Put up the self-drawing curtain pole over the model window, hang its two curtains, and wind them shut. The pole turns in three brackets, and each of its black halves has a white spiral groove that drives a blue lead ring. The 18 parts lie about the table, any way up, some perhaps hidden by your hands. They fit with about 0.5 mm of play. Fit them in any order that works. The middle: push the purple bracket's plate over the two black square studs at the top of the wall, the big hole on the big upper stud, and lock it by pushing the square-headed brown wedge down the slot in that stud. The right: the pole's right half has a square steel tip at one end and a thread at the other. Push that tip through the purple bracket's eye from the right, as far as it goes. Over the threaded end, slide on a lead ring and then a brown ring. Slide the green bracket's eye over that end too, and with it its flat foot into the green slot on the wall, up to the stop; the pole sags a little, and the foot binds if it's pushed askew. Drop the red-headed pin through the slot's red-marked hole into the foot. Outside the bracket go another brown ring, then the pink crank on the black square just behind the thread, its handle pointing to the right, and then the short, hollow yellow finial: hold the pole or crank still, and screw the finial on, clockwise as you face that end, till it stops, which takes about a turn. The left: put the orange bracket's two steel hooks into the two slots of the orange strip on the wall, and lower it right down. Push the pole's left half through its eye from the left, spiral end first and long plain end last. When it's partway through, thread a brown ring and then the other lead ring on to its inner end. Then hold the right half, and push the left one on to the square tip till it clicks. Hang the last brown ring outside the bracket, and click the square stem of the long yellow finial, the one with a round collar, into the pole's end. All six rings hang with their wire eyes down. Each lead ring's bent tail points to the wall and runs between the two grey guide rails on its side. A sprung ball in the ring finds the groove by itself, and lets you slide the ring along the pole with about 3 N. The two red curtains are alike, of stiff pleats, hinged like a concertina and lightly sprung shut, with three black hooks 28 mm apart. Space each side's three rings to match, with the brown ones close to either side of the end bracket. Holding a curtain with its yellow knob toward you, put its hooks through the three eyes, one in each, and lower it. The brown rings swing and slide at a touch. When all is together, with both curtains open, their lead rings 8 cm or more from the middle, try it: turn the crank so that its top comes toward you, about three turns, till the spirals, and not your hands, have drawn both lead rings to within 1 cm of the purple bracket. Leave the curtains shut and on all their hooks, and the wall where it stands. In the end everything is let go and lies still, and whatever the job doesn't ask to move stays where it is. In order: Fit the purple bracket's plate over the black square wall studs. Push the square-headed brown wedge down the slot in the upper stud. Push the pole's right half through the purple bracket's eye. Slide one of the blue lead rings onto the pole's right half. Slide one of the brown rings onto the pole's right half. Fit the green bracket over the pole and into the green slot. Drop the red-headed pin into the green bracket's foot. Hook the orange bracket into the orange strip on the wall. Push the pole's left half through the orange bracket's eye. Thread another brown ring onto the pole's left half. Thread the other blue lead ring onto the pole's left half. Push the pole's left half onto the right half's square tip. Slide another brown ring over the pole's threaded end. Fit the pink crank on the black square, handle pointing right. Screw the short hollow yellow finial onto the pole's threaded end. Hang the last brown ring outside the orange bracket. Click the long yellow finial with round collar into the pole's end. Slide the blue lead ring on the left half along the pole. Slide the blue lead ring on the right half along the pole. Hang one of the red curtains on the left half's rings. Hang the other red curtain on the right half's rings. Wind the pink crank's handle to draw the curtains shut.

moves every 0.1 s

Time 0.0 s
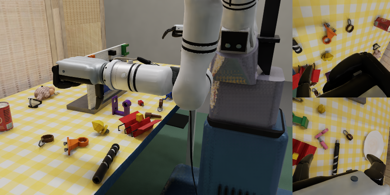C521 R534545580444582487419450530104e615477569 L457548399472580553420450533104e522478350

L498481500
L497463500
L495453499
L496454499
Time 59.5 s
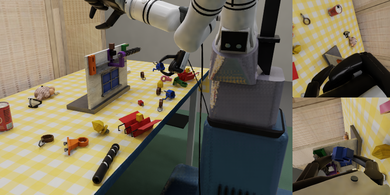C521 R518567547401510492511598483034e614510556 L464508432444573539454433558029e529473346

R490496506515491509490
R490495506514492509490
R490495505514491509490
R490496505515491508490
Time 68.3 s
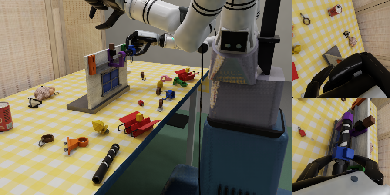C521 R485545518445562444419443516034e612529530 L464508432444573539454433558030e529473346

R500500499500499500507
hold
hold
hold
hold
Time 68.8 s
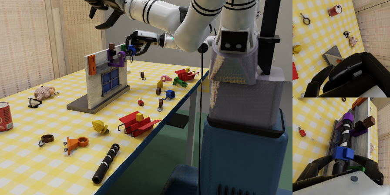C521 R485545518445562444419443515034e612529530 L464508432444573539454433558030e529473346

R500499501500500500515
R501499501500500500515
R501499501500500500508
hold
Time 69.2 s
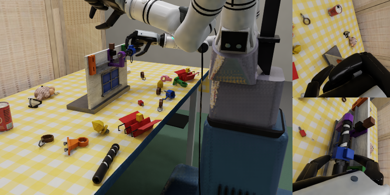C521 R485544518445562444419443515043e613528531 L464508432444573539454433558030e529473346

R504496505
R507492508
R513487514
R517482519
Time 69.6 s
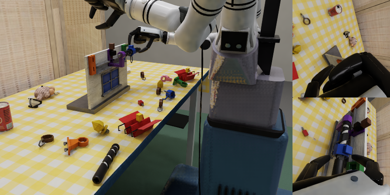C521 R489540522445562443419443515043e616526534 L464508432444573539454433558030e529473346

R511489514
R503498506
hold
hold
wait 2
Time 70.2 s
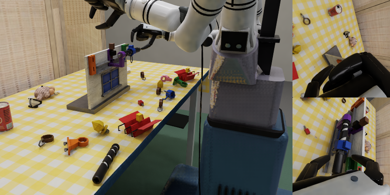C521 R491538524445562444419443515043e619524536 L464508432444573539454433558030e529473346

hold
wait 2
R504499513499506495500
R507499526498511490500
R508501533497513487500
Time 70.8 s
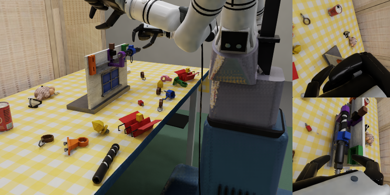C521 R493538531446567448416451524043e621524533 L464508432444573539454433558030e529473346

R508504533497513487500
R505509533496513487500
R501514532495512488500
R500509520497507492500
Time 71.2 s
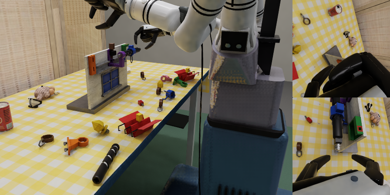C521 R495542544450573453415468541043e619526531 L464508432444573539454433558030e529473346

R498512519497506493500e490499511
R495517524496508492500e485498516
R497520526499507491500
R496519524498507491500
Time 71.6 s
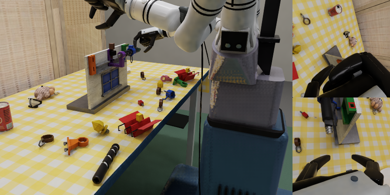C521 R493549552454576454416480551043e614526536 L464508432444573539454433558030e529473346

R495521526495508491500
R496521524495507491500e484491523
R497521524494507491500e485487528
R498524527496507490500
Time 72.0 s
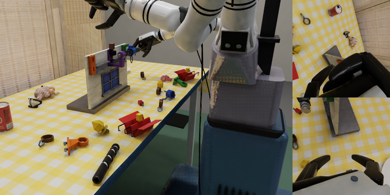C521 R492558562458577452421495561043e606523544 L464508432444573539454433558030e529473346

R499520523496506492500
R500519522494507492500
R500521525492509490500e481485521
R501516520495507493500e486487518
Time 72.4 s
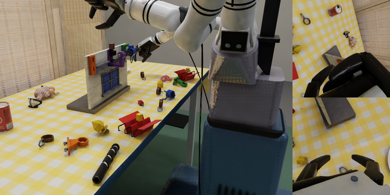C521 R492566572462577449429511570043e599519550 L464508432444573539454433558030e529473346

R504516520496507492500
R506520521493510490500
R504512517495507494500
R505510514496507495500
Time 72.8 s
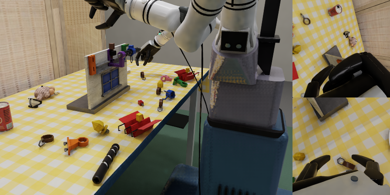C521 R494573578464577447439524575043e594516554 L464508432444573539454433558030e529473346

R506511514495508494500
R506511515496508494500
R503506510498505497500
R503505507498504497500
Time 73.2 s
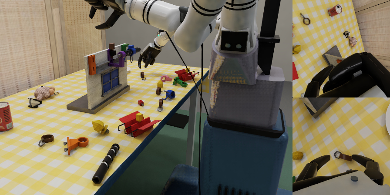C521 R496577583465577446448531579044e590515555 L464508432444573539454433558030e529473346

R504505507497504497500
R504504508498504497500
R503503507498504498500
R502503506498503498500
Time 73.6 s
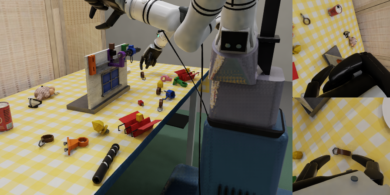C521 R498579585465576445454536581044e588514555 L464508432444573539454433558030e529473346

R503503506498503498500
R502503506499503498500
R502502505499503498500
R500500503
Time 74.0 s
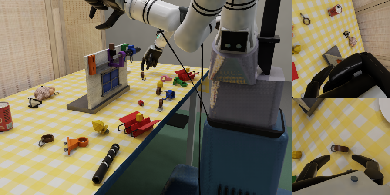C521 R499581587465576445458539582044e586513556 L464508432444573539454433558030e529473346

R499499502
R499498501
R499498501
R499498501
R499498501
R499498501
R499498501
hold
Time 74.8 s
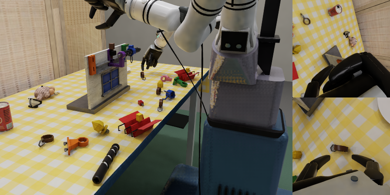C521 R499581587465576445458539582044e586513555 L464508432444573539454433558030e529473346

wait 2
R497506495
R494512491
R494516487
R494516488
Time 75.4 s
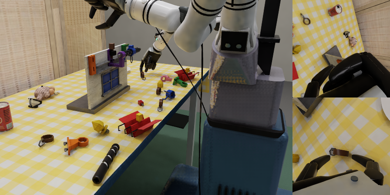C521 R497585584464576446458539582044e584515554 L464508432444573539454433558030e529473346

R495513490
R496510492
R498506495501500500489
R499504497500500500489
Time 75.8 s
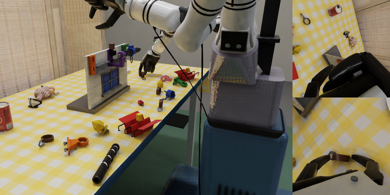C521 R495588582464576446459539582042e583516552 L464508432444573539454433558030e529473346

R500503498500499500460e500497503
R500502499500499500463
R501501500501499500471
R501501500500500500471
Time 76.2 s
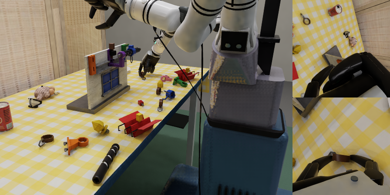C521 R495588582464576446458539582034e583516553 L464508432444573539454433558030e529473346

R501501500500500499471
R500498499
R500494500
R500486500
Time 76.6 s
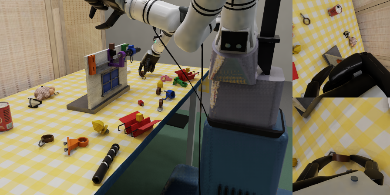C521 R495586581464576446458539582034e583515553 L464508432444573539454433558030e529473346

R500480500
R501478501
R502478502
R502487501
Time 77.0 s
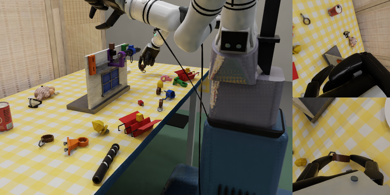C521 R495577581464576446458539582034e583512556 L464508432444573539454433558030e529473346

R501496501
hold
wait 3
Re503489509
Re502477518
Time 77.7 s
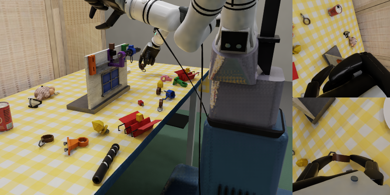C521 R495577582463576446459540582034e583509558 L464508432444573539454433558030e529473346

Re500471520
Re497470518
Re495468516
Re492468513
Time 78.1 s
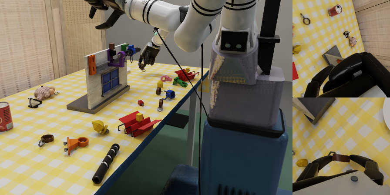C521 R495577582463576446459539582034e581496565 L464508432444573539454433558030e529473346

Re490468510
Re487467507
Re485468504
R502501500e483469501
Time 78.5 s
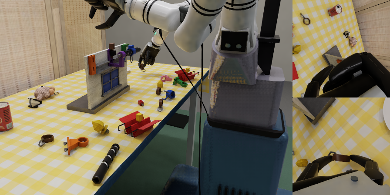C521 R495577582463576446459539582034e576484568 L464508432444573539454433558030e529473346

R502501500e481470498
R502501499e479472495
R501502499
R502502499
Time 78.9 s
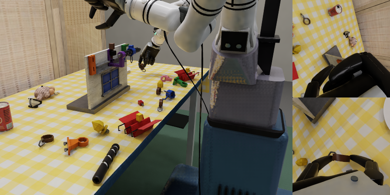C521 R495577582464576446459539582034e570475567 L464508432444573539454433558030e529473346

hold
hold
hold
R497495491504494504490
R494489483509488508490
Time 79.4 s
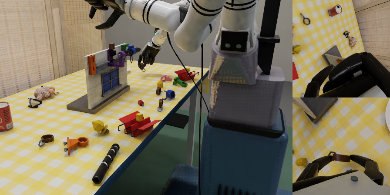C521 R494575579464577447453534581034e572476568 L464508432444573539454433558030e529473346

R495486480511486509490
R496485481511486510490
R498485479511487510490
R498485478511487510490
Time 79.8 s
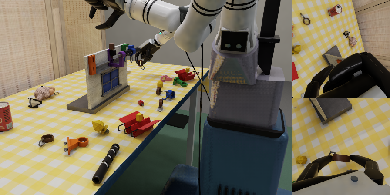C521 R493569571463580453434513574034e580480570 L464508432444573539454433558030e529473346

R498484478510487511490
R499484479510488511490
R500483478510488511490
R501483477510488511490
